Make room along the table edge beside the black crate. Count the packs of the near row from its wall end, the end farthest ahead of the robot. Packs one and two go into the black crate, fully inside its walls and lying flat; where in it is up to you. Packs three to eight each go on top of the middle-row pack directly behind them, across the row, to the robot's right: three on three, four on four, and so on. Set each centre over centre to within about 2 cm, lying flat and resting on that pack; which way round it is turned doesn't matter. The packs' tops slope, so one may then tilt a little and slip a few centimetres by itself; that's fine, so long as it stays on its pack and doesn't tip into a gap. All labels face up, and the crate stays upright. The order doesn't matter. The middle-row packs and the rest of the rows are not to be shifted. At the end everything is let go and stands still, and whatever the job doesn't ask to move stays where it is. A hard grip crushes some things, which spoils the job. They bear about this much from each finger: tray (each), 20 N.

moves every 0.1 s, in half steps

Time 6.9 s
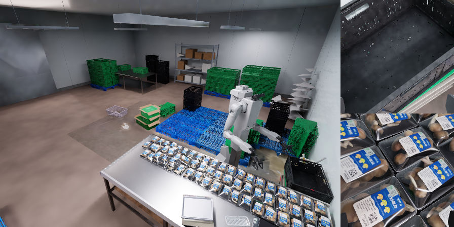C527 R775880609524561425411483458089e719846749 L912878678545561435412518456089e837846809 E500562

R502500492512500499460 L486506488504514495465 B500500498
R503508490524500496460 L470512474512530490465
R504504478527500495460 L468512469514536485478
R506500470525500494460 L480510472514534485500
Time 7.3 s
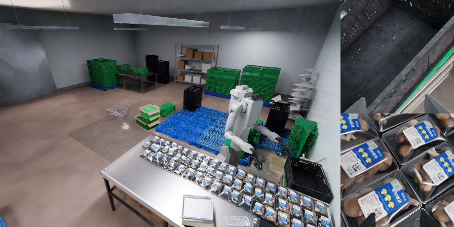C527 R775880607525571434411491456032e720846743 L904881673534564431406525476052e845845811 E500562

R506506470527498495460 L484506470512534484500
R500506469526498497476 L482506469512534484500
R499506466526500497500 L477508469512534486500
R492510463530498499500e347428345 L478508467512536486500
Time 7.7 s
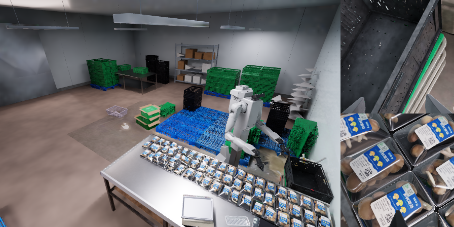C527 R780879602530577444411501454000e716843729 L896884667522567429406534503053e858841811 E500562

R480514455533500501500e351410327 L480508468512536484500
R475520447539500501500e369398322 L485506468512534484500
R471518441542500501500e392390320 L485504468512532484500
R465512430540502500500e414384322 L484504465512534486500
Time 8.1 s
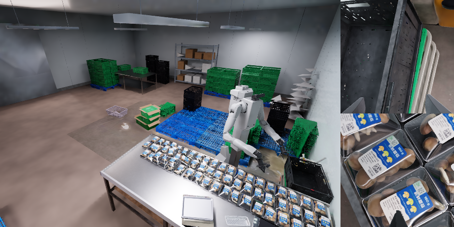C527 R783882600533582454413509452000e704836715 L890887662512571431412541526053e869837807 E500562

R457510419539502501500e433382332 L482504464512534486500
R453508415535502501500e456386345 L484504463510534485500
R455508414533504501500e477392360 L483502463510534485500
R462506414530502499500e494396372 L481502462512534486500
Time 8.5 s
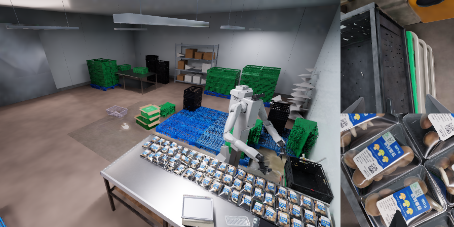C527 R782885592534589470413517453000e699822694 L881890656500577437429544554053e879832798 E500562

R467506413528502498500e512402381 L481502462512534486500
R472504413524502496500e525406390 L482500460510534485500
R473502409521500497500e541414398 L482500460510532485500
R476504408519500498500e555420407 L479502461510532485500
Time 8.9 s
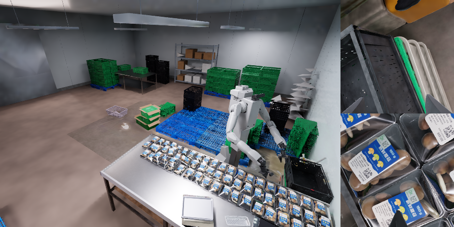C527 R781887583535591481415523453000e702812681 L875893651493583445450545574053e884828787 E500562

R480504410517500497500e569424414 L478502458510534485500
R484504410512498497500e583430421 L476502459511534487500
R487506409507498499500e595436429 L468500456511534487500
R496506413503496499500e610444438 L467500455511534487500
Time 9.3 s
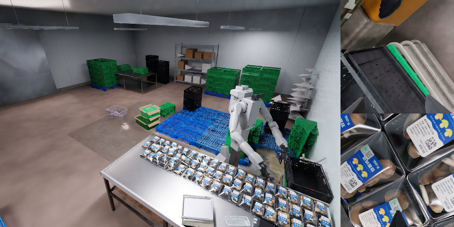C527 R776889574536592487415526454000e709804671 L870895646489588454471542586053e886825777 E500562

R502508419497494501500e625452450 L467502455511534487500
R501510420492492503500e645458462 L467502455509534487500
R502512428488492503500e634482472 L467502455509534487500
R504516433485490504500e642502483 L466502456511536487500
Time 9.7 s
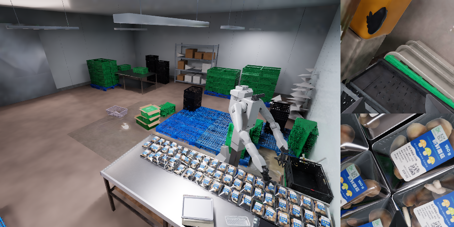C527 R776892559536592484417523449000e731798664 L862897640486593467501534594053e883822763 E500562

R504524437482490505500e614524491 L467508455510534489500
R504528446477492506500e568538493 L469514454509534487500
R507526468490494502500 L479512470504520491500
R507530477493494501500 L476510471506520492500
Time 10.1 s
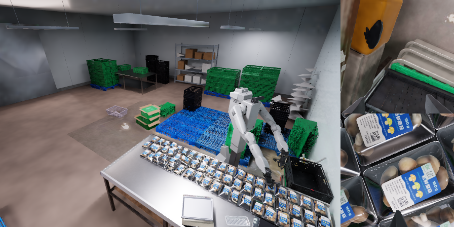C527 R780892550536590475421515441000e744801662 L855898634487596476523526594053e882825751 E500562

R487532480496498503500 L487510480504514495500
R485536468493496505500 L486516473506520492500
R487534467487496505500 L479516470507526490500
R494532477495496502500 L477506469503518495500
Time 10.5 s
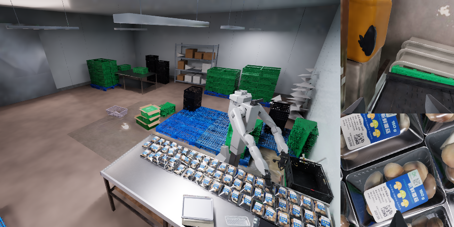C527 R778897545534589470422509438000e744809661 L854901631490598484537519591053e882831745 E500562

R496526476497496501500 L476504471502514496500
R494524477 L485512481502514496500
R493526479498496504500 L488514483504514495500
R494528481 L488514483504514495500
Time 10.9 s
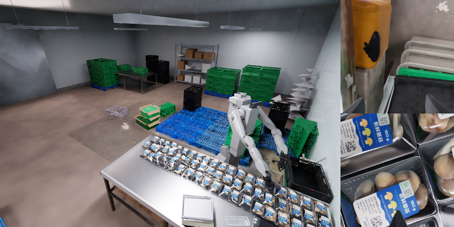C527 R778898541533589468423506436000e744814659 L850901628491599486546516587053e881836740 E500562

R494526481499498502500 L486512482503512495500
R494524486 L482508482501510498500
R491522487500498500500 L485510486503510499500
R492522489 L488510488504510497500
